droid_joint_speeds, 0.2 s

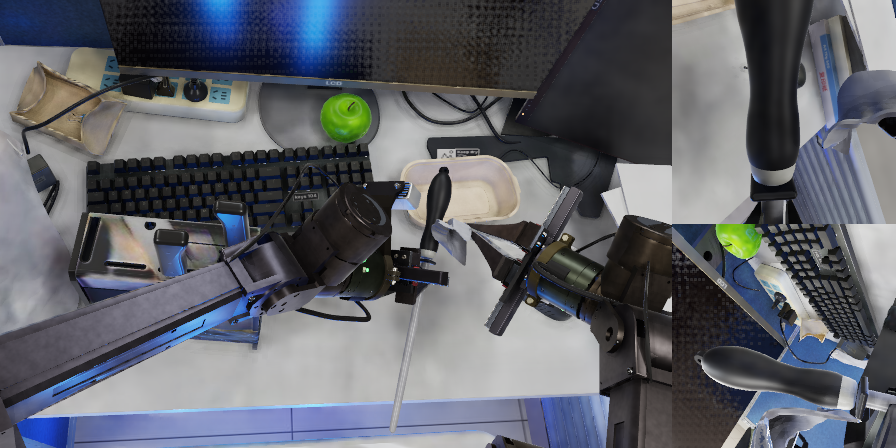R joints -18 49 49 -41 -49 110, 266 -250 257, 69 55 -47, -72 46 -51, 1. L joints -61 110 93 -21 14 -47, 230 -194 205, 14 -79 -60, -39 -60 70, 10. Camera -5 4 870, 41 -14 -90, -7 -99 12

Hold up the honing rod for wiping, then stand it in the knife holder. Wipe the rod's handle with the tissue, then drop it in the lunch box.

[0.00, 0.00, -0.01, -0.01, -0.01, 0.00, 1.00, 0.00, 0.00, 0.00, 0.00, 0.01, 0.00, 1.00]
